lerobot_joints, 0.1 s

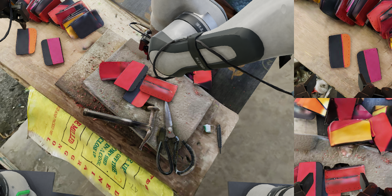R joints 12 14 27 -131 -11 142 72, 413 -54 125, 1 -2 -100, -43 -90 1, 88. L joints 24 11 -18 -133 6 143 -5, 514 442 126, -1 0 -100, 11 -99 -1, 82. Camera -1 1 876, 37 -2 -93, 5 -100 4
{"right_j1.pos": 11.7, "right_j2.pos": 13.7, "right_j3.pos": 26.8, "right_j4.pos": -130.8, "right_j5.pos": -10.9, "right_j6.pos": 142.0, "right_j7.pos": 71.6, "right_grip.pos": 99, "left_j1.pos": 24.5, "left_j2.pos": 11.3, "left_j3.pos": -18.0, "left_j4.pos": -133.1, "left_j5.pos": 6.3, "left_j6.pos": 142.7, "left_j7.pos": -5.4, "left_grip.pos": 92}

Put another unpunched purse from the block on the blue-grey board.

{"right_j1.pos": 14.2, "right_j2.pos": 15.3, "right_j3.pos": 27.2, "right_j4.pos": -129.4, "right_j5.pos": -10.5, "right_j6.pos": 142.3, "right_j7.pos": 76.3, "right_grip.pos": 99, "left_j1.pos": 24.5, "left_j2.pos": 11.3, "left_j3.pos": -18.0, "left_j4.pos": -133.1, "left_j5.pos": 6.3, "left_j6.pos": 142.7, "left_j7.pos": -5.4, "left_grip.pos": 92}
